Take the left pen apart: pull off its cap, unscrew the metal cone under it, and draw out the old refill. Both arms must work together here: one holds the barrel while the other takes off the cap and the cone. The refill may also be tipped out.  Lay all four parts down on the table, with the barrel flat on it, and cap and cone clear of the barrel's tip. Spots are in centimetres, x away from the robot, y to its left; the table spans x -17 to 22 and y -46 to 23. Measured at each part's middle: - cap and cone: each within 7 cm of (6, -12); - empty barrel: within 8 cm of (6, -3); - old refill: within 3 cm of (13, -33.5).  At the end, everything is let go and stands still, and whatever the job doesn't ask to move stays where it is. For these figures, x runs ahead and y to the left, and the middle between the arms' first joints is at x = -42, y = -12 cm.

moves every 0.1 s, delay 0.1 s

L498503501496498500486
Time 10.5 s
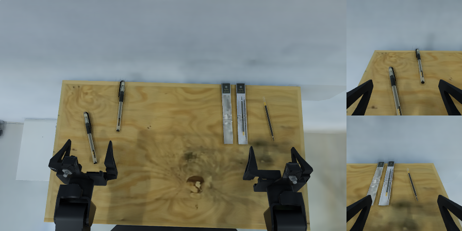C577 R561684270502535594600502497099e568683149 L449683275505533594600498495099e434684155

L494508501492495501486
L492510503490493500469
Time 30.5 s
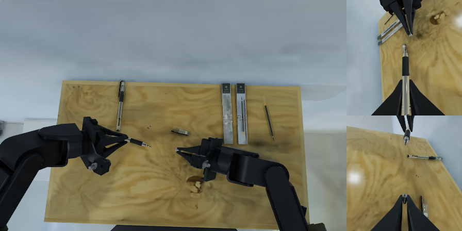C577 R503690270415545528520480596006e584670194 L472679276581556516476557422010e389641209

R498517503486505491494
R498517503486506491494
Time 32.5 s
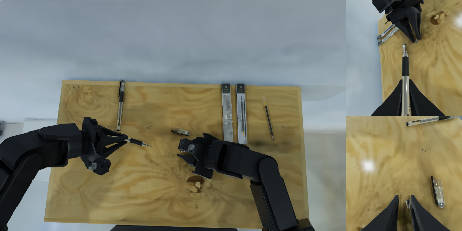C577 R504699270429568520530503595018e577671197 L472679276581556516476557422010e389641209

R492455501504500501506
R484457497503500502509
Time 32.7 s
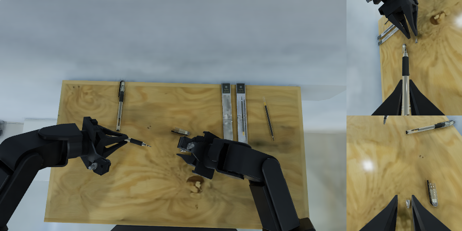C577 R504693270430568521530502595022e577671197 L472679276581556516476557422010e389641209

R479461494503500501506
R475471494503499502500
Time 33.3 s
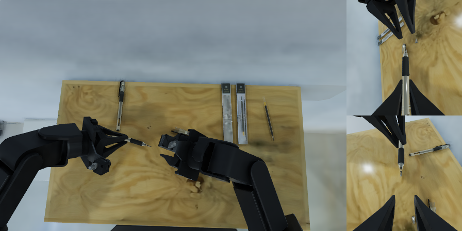C577 R494681269430568522532502595028e570672200 L472679276581556516476557422010e389641209

R492494501
R492495502
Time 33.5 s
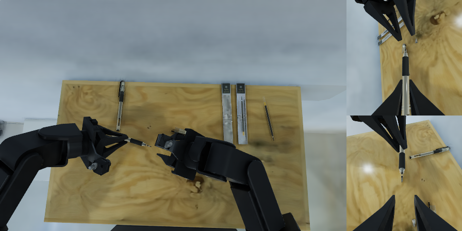C577 R492680270430568523532501595028e569672200 L472679276581556516476557422010e389641209

R491495502
R491496502
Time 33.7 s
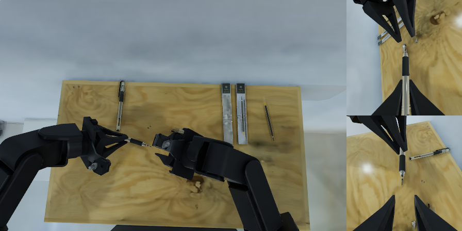C577 R491679270430568523531500595028e568672201 L472679276581556516476557422010e389641209

R492499502
R494500502
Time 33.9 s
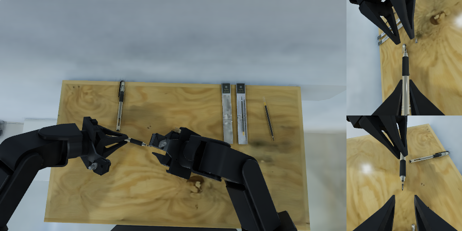C577 R489679270430567523531500595028e567672202 L472679276581556516476557422010e389641209

R496499501
hold
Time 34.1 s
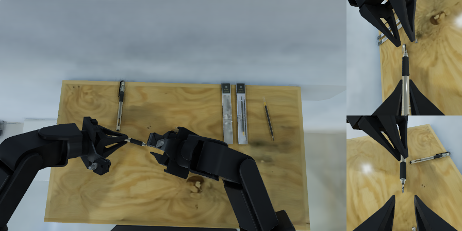C577 R488679271430567523531500595028e566672202 L472679276581556516476557422010e389641209

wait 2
R495500500
R492500500
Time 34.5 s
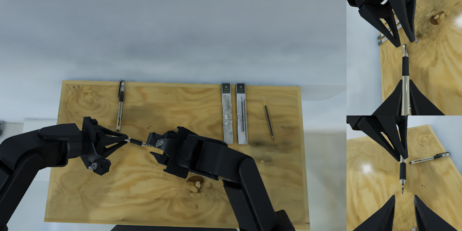C577 R488679271430567523531500595028e566672202 L472679276581556516476557422010e389641209

R490499500
R492499500
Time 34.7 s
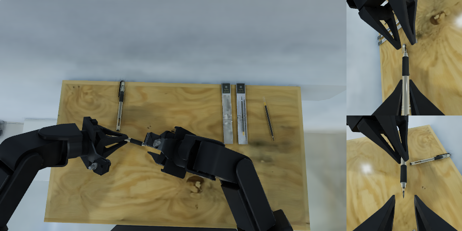C577 R486679271430567523531500595028e565672202 L472679276581556516476557422010e389641209

R496500501500500500471
R499501500500500500471
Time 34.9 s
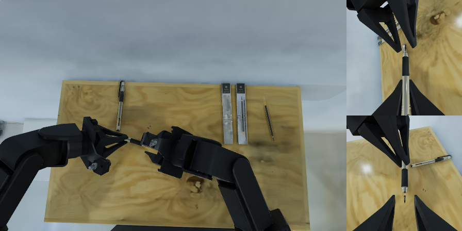C577 R485679271430567523531500595022e564672203 L472679276581556516476557422010e389641209

R500500500500500500484
hold
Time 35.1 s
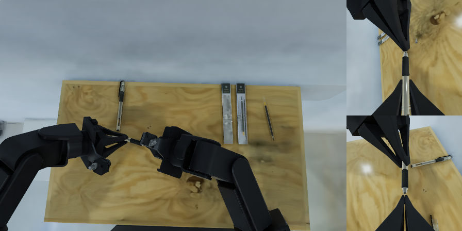C577 R485679271430567523531500595000e564672203 L472679276581556516476557422010e389641209

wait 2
R507500498
R514499496
R526499494
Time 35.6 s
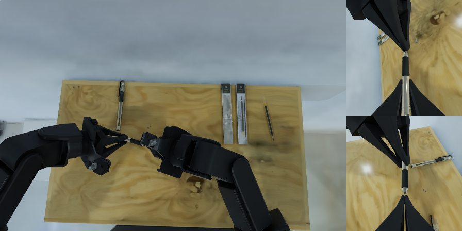C577 R485679271430567523531500595000e564671203 L472679276581556516476557422010e389641209

R536499491
R542499489e539499485
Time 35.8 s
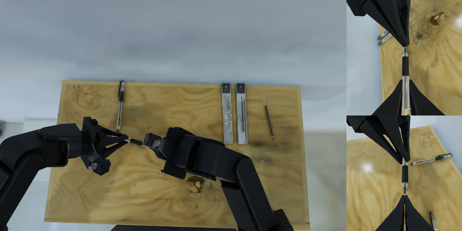C577 R488678270430568522530500595001e567671202 L473679276581556516476557422010e389641209

R544499488e541498484
R544500487
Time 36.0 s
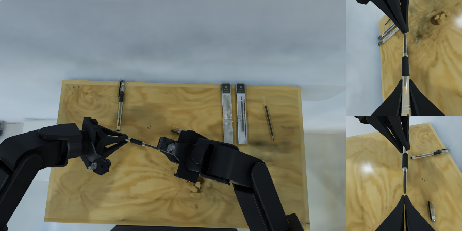C577 R495678268429567523530500595001e573671200 L473679276581556516476557422010e389641209

R542500487
R542500487
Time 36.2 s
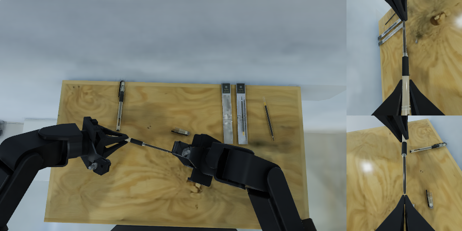C577 R502677266430567523531500595001e580670197 L473679276581556516476557422010e389641209

R543501487
R542502489500506499500e535495476 L500501500
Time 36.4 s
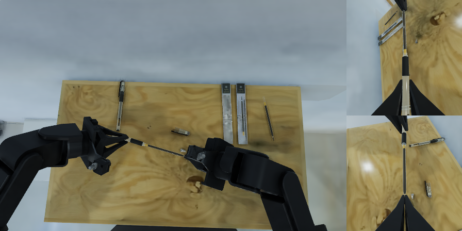C577 R509677264429567523531500595001e585670194 L473679276581556516476557422010e389641209

R540503492500512499500e530498471 L500501499499500501491
R537505496500515499500 L502504498496500502491
